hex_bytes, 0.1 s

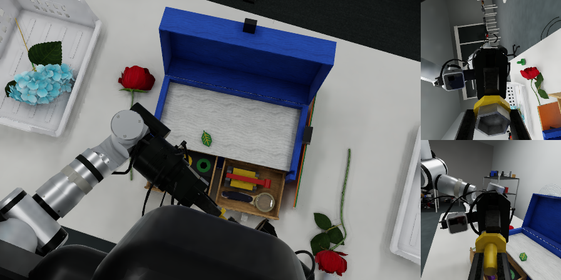R 38 850 -13, -75 -8 66, 66 -12 74, 16. L 10 844 19, 76 8 -65, 2 99 14, 39. Camera 1071, 0 98 19, 100 0 0

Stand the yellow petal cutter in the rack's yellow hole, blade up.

7FE80180780080080094C800800800800800800FFF
